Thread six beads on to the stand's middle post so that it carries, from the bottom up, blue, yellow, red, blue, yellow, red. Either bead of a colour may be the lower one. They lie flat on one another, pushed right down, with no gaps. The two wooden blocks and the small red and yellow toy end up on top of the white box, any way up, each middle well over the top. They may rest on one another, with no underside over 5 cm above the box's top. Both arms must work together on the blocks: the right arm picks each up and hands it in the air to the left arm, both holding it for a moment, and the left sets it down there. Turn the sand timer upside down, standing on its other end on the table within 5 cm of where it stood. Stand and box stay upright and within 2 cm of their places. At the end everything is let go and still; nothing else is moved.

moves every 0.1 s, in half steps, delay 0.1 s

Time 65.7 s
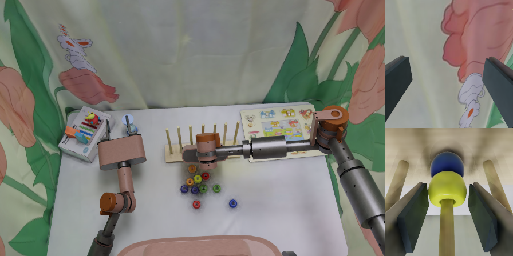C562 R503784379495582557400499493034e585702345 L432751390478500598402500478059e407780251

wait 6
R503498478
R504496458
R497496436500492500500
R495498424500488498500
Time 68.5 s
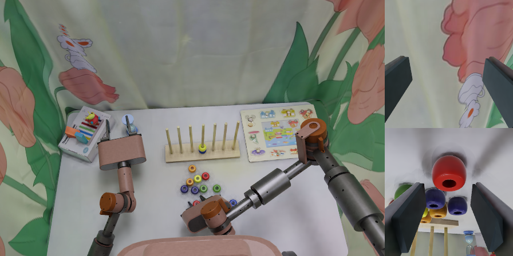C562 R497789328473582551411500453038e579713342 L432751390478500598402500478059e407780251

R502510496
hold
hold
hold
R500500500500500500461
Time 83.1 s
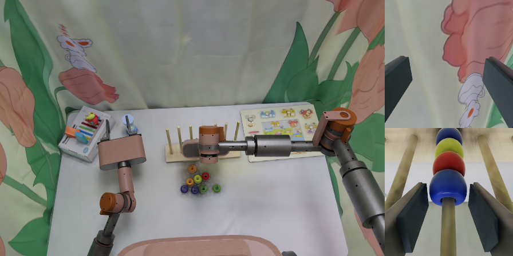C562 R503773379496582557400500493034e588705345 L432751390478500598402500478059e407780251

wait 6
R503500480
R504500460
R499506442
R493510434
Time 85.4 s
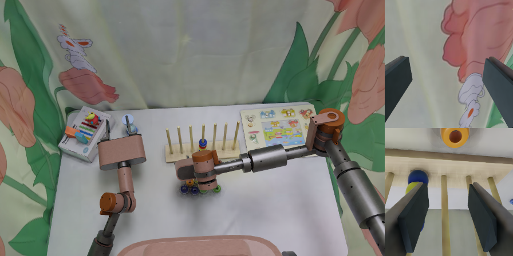C562 R494777364484579559402496479033e583703345 L432751390478500598402500478059e407780251

R444500504512464507500e492452506
R444502500512462505500e492448506
R448502496512458503500e490444504
R452504492510456502500e492438502
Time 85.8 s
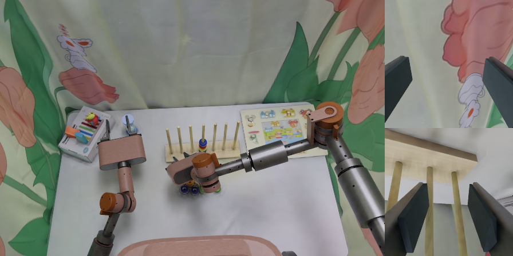C562 R481777364464573558412494453033e581694346 L432751390478500598402500478059e407780251

R458506488510454502500e492436500
R469510483510454498500e490434498
R481512479508452496500e488434495
R493512478506452494500e490432492
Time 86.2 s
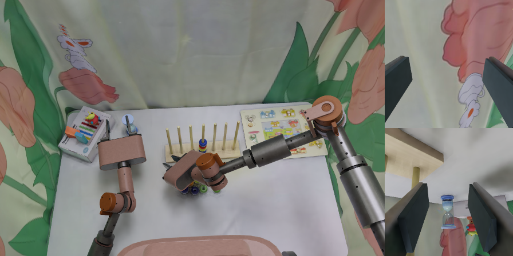C562 R472779359443569544436497423033e579679345 L432751390478500598402500478059e407780251

R507512480504454492500e490432490
R517512479504456492500e489434487
R529512479502460492500e489436485
R541512480501460488500e491438484
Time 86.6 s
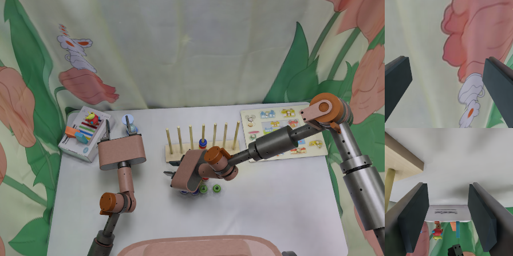C562 R474781355435571528461501408033e578668344 L432751390478500598402500478059e407780251

R549508484501464488500e491442482
R555504488499468488500e491446482
R559502489499468486500e491450482
R556498492497476488500e493456482
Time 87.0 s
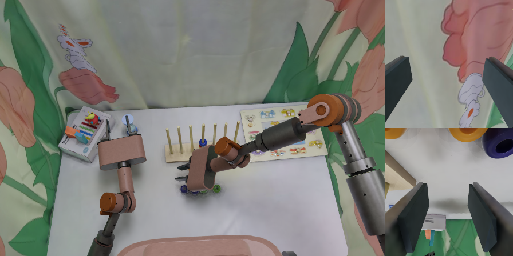C562 R485783350437577508489501401033e576655340 L432751390478500598402500478059e407780251

R554496496498478490500e495462484
R548496496498482492500e495468486
R540494500496490492500e495474488
R530496499498492494500e496482490
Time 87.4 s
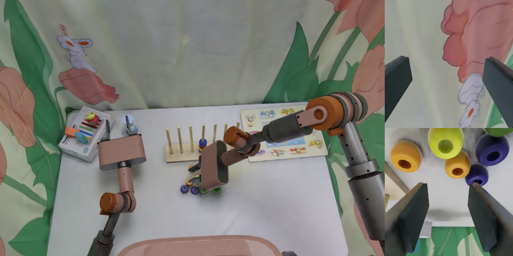C562 R494782349441581500501500400033e575649337 L432751390478500598402500478059e407780251

R516496499500492496500e498490494
R508498500e500496498
hold
hold
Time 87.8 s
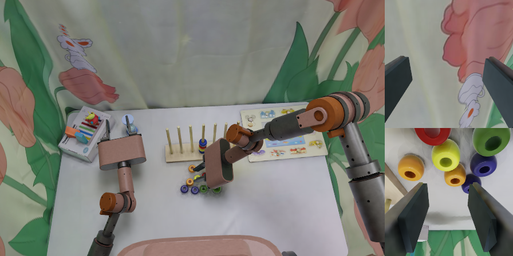C562 R497782349443582497505499400033e574647336 L432751390478500598402500478059e407780251

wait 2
R500508502
R502516506
R502512506
R502506500
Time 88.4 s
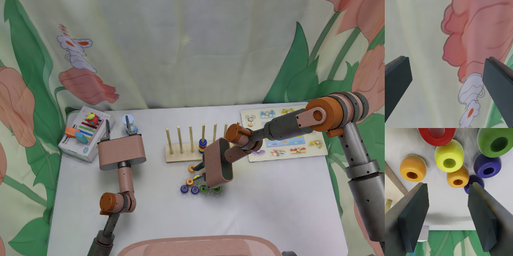C562 R497783350443582497505500400033e574648336 L432751390478500598402500478059e407780251

hold
hold
hold
R502500498
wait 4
R500512498
R500526496
R500526496
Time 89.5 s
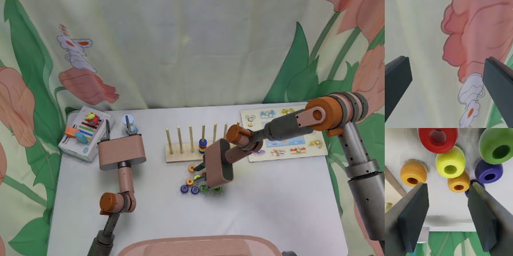C562 R498785350443582497505500400033e575649337 L432751390478500598402500478059e407780251

R500520498
R500518500
R502518500
R502518500
